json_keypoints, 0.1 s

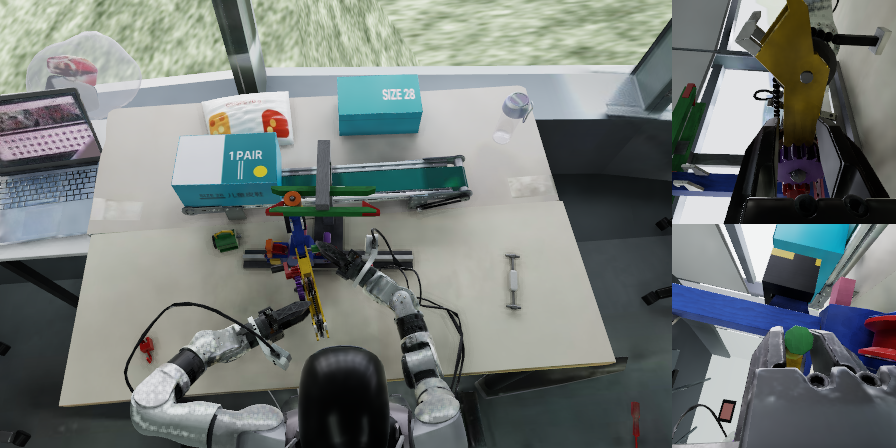R 387 48 112, 55 82 16, 24 3 -97, 16. L 250 76 122, 45 -89 -3, -7 0 -100, 24. Camera -30 8 1063, 45 0 -90, -3 -100 -2
{"right": {"points": [320.9, -49.7, 92.1, 383.0, 47.7, 129.4, 391.8, 48.8, 94.2]}, "left": {"points": [195.8, 182.7, 125.0, 248.0, 75.5, 99.8, 251.1, 75.6, 143.4]}}

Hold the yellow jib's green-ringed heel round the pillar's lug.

{"right": {"points": [320.9, -49.7, 92.2, 385.0, 47.9, 121.5, 389.9, 48.5, 102.1]}, "left": {"points": [195.9, 182.7, 125.0, 248.9, 75.4, 111.6, 250.3, 75.4, 131.6]}}
